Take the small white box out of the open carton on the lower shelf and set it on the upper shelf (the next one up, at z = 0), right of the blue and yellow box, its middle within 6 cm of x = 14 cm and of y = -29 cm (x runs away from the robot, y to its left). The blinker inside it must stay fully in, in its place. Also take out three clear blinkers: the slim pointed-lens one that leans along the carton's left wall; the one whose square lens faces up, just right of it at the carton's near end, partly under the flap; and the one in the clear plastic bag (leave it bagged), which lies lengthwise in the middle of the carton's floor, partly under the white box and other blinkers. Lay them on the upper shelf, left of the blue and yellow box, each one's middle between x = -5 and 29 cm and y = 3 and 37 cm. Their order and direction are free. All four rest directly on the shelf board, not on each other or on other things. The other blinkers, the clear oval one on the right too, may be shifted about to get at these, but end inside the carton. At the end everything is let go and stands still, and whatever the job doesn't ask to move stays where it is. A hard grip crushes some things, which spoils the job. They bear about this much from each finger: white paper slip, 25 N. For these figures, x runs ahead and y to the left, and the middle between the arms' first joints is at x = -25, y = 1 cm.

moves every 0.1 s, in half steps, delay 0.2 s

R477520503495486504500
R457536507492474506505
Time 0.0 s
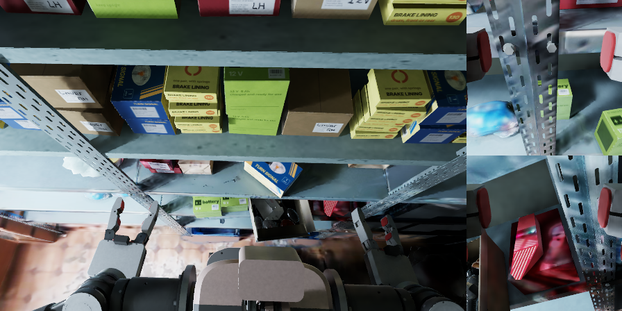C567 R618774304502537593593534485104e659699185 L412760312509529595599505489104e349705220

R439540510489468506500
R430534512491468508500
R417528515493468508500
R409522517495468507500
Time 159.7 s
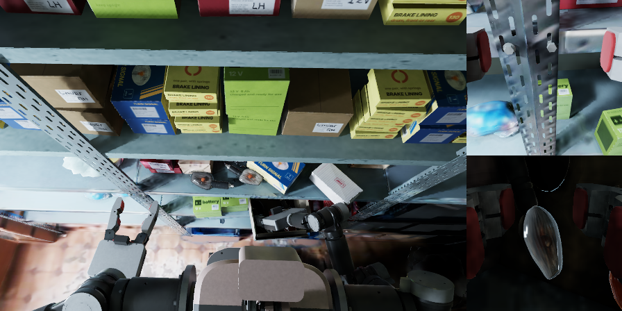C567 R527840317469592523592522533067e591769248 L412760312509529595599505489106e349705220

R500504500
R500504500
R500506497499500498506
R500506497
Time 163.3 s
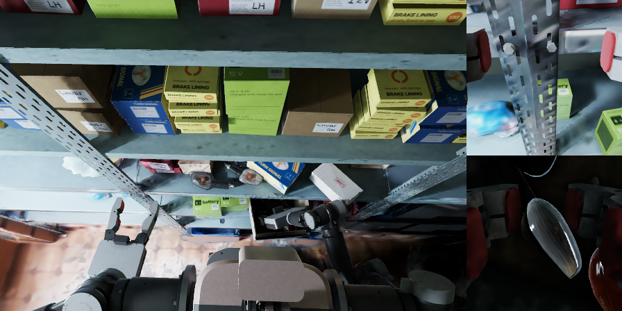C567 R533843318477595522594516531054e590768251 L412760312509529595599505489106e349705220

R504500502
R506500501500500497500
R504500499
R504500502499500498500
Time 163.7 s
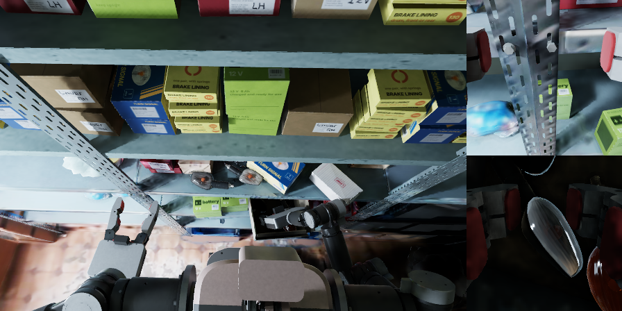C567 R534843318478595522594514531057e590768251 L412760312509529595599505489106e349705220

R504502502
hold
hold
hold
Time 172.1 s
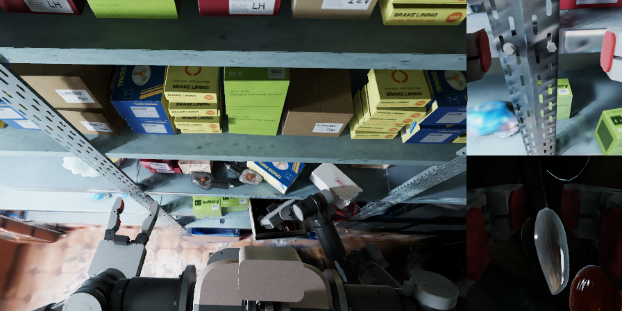C567 R531844319484597517583504555039e587764260 L412760312509529595599505489106e349705220

R494502502503492497500
R496500501502494499500
hold
hold
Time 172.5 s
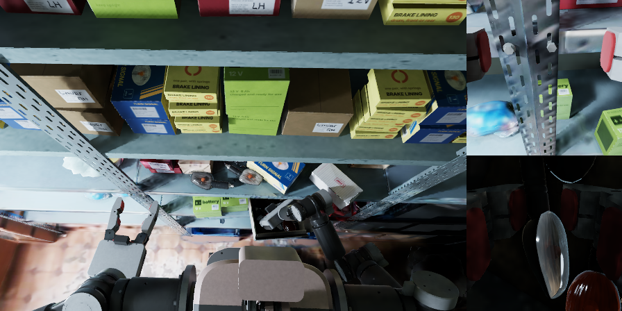C567 R530845319484597518580502559044e587764260 L412760312509529595599505489106e349705220

hold
hold
hold
hold
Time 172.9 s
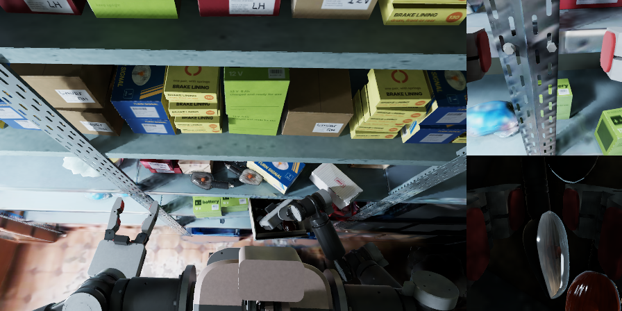C567 R530845319484597518580502560044e587764260 L412760312509529595599505489106e349705220

hold
hold
hold
hold
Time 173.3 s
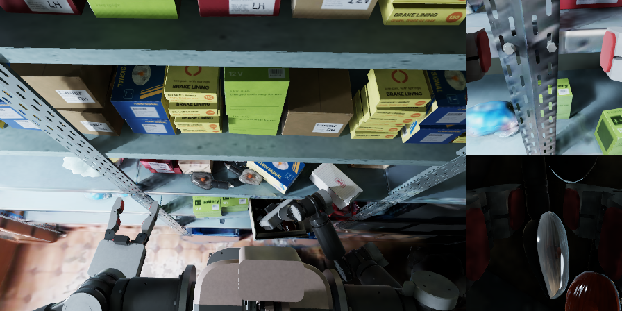C567 R530845319484597518580502560046e587764260 L412760312509529595599505489106e349705220

hold
hold
hold
hold
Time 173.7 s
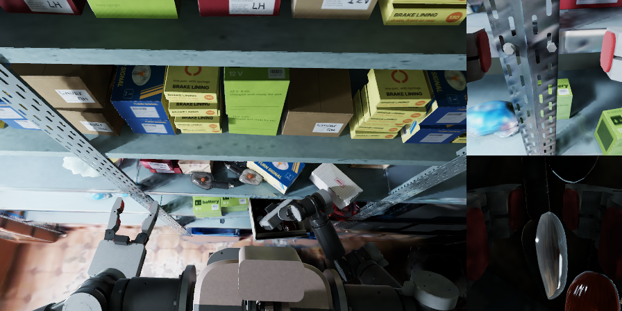C567 R530845319484597518580502560046e587764260 L412760312509529595599505489106e349705220

hold
hold
hold
hold
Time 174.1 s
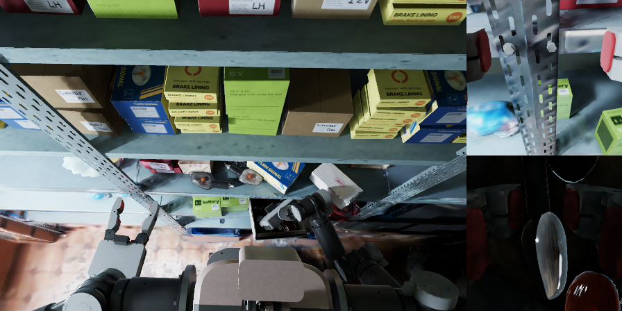C567 R530845319484597518580502560045e587764260 L412760312509529595599505489106e349705220

hold
R500500500500500500505
hold
hold
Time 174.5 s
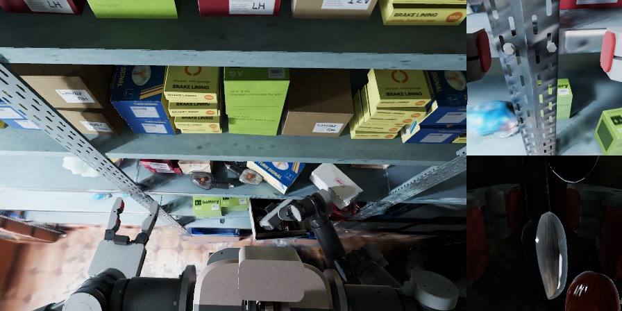C567 R530845319484597518580502560042e587764260 L412760312509529595599505489106e349705220

hold
hold
R500500500500500500507
hold
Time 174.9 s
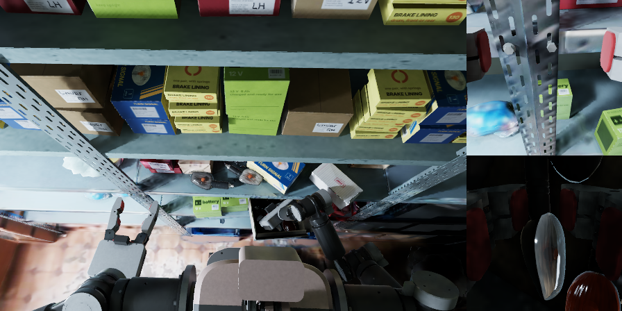C567 R530845319484597518580502560041e587764260 L412760312509529595599505489106e349705220

hold
hold
R500500500500500500509
hold
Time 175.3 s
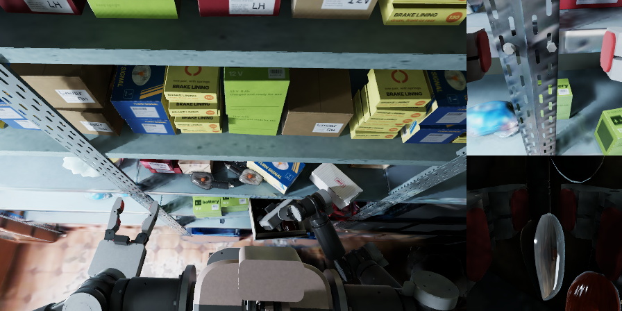C567 R530845319484597518580502560042e587764260 L412760312509529595599505489106e349705220

hold
hold
R500500500500500500507
R500500500500500500506
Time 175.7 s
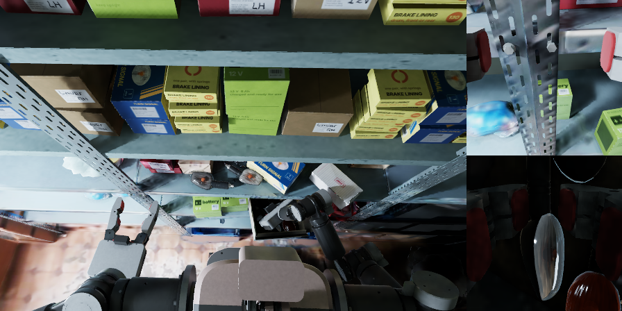C567 R530845319484597518580502560039e587764260 L412760312509529595599505489106e349705220

hold
hold
R500500500500500500507
R500500500500500500506
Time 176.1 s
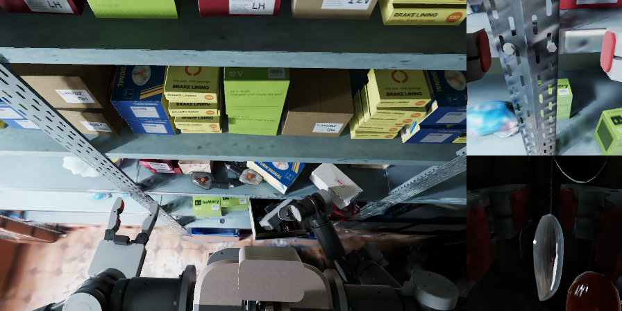C567 R530845319484597518580502560039e587764260 L412760312509529595599505489106e349705220

hold
hold
R501500502500500500508
hold
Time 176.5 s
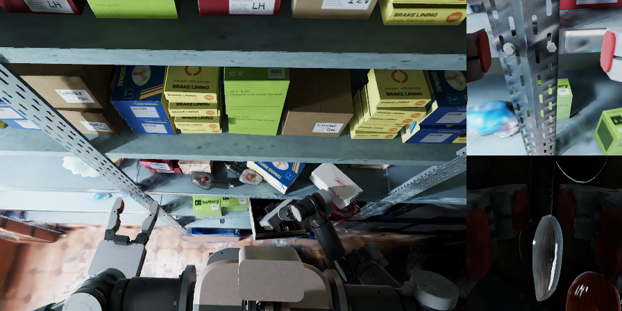C567 R530845319484597518580502560041e587764260 L412760312509529595599505489106e349705220

hold
hold
R500500500500500500508
hold
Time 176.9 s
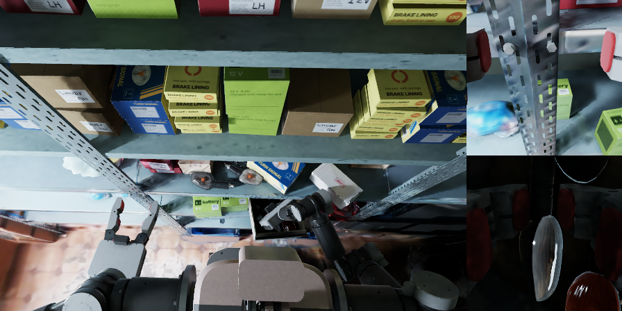C567 R530844319484597518580502560041e587764260 L412760312509529595599505489106e349705220

hold
R500500500500500500505
R500500500500500500507
hold
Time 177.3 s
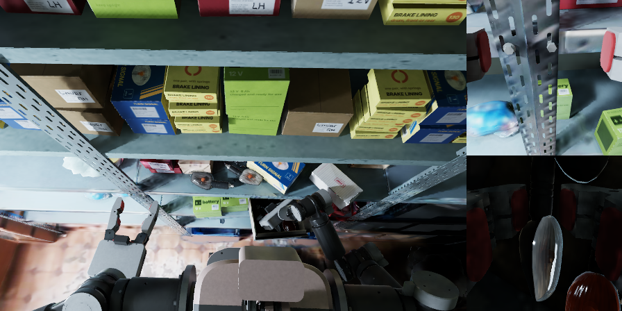C567 R530844319484597518580502560042e587764260 L412760312509529595599505489106e349705220

hold
R500500500500500500505
R500500500500500500506
hold
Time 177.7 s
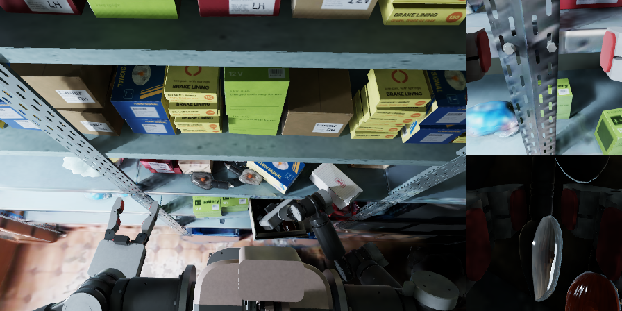C567 R530844319484597518580502560042e587764260 L412760312509529595599505489106e349705220

hold
R500500500500500500509
hold
hold
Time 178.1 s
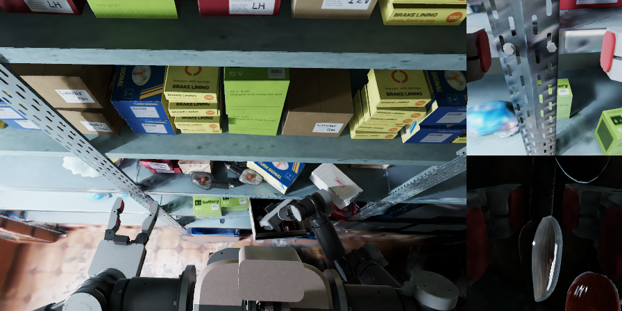C567 R530844319484597518580502560038e587764260 L412760312509529595599505489106e349705220

hold
R500500500500500500508
hold
R498500501
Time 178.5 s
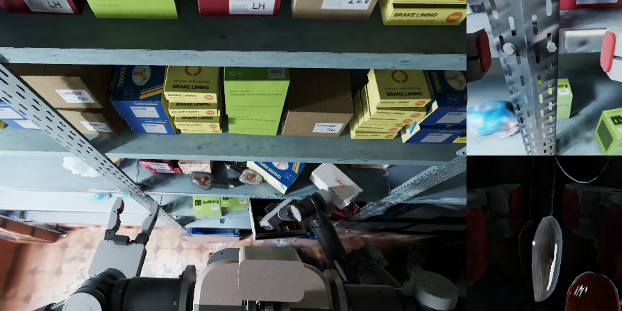C567 R530844319484597518580502560039e587764260 L412760312509529595599505489106e349705220

R498502504502500499507
R498502504502500499507
R498502504
hold
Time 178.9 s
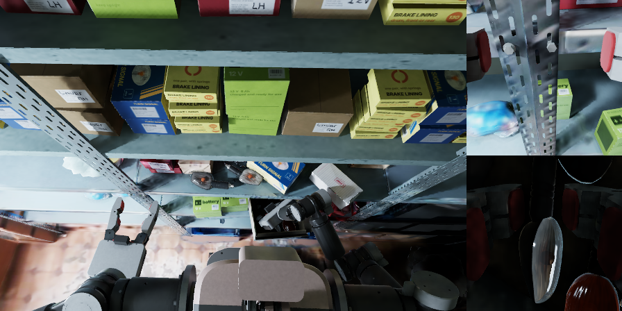C567 R529845320484597519580501560036e586764260 L412760312509529595599505489106e349705220

R498500504500500500507
R497502503
R498502504502500499500
R498500504502500499505
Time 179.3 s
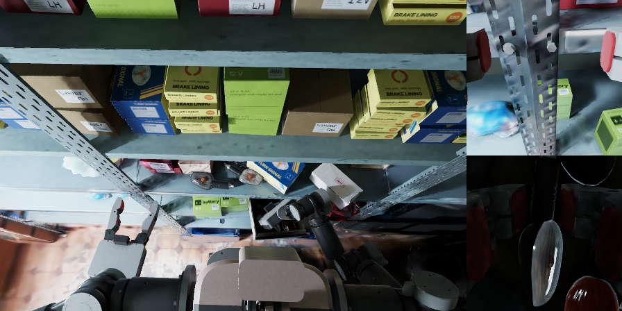C567 R529845320484597518580501560038e586763261 L412760312509529595599505489106e349705220

R497500503
R498502504502502499500
R499502506
R500502503502502499500
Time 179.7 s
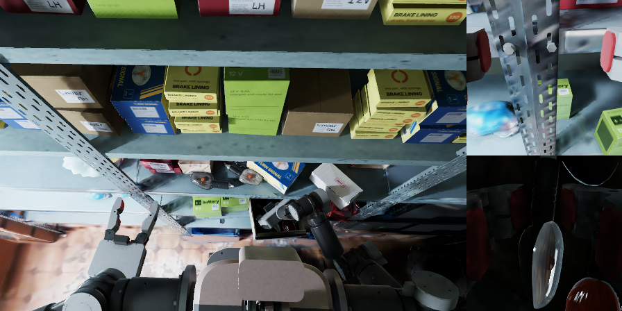C567 R529846321486597519580500559039e585763261 L412760312509529595599505489106e349705220

R500502503
R498504501502500499500
R498504504503502497500
R500502503
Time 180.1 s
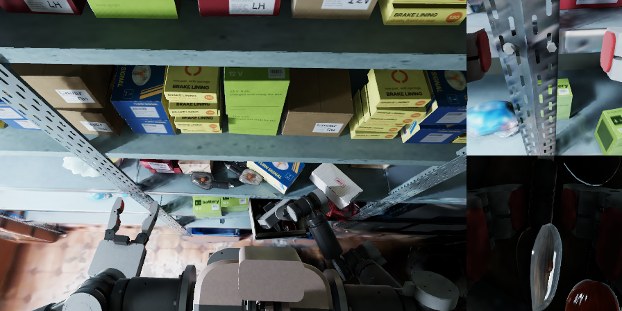C567 R529846322487597521581499559040e585763261 L412760312509529595599505489106e349705220

R498502501
hold
hold
R500500500499500498495
